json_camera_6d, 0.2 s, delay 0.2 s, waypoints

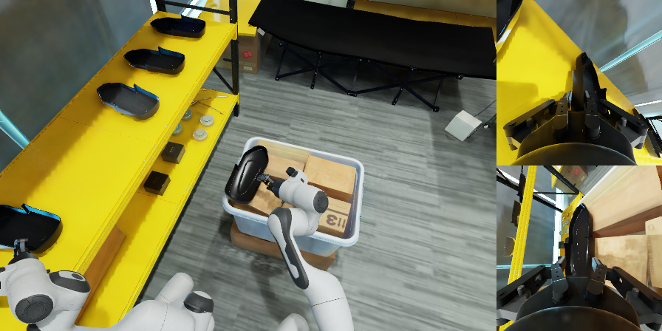R 70 74 1238, -50 -14 85, 62 62 47, 55. L -705 258 914, -66 -21 72, 14 -98 -16, 27. Camera 1715, 0 -57 -82
{"right": {"position": [0.070, 0.074, 1.238], "rotation": [0.597, -0.770, 0.227, 0.625, 0.623, 0.471], "gripper": 0.055}, "left": {"position": [-0.705, 0.258, 0.914], "rotation": [-0.735, 0.011, -0.678, 0.136, -0.977, -0.163], "gripper": 0.027}}

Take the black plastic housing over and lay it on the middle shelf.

{"right": {"position": [0.057, 0.088, 1.296], "rotation": [0.599, -0.767, 0.230, 0.622, 0.627, 0.469], "gripper": 0.055}, "left": {"position": [-0.703, 0.259, 0.912], "rotation": [-0.739, 0.006, -0.674, 0.137, -0.978, -0.159], "gripper": 0.047}}
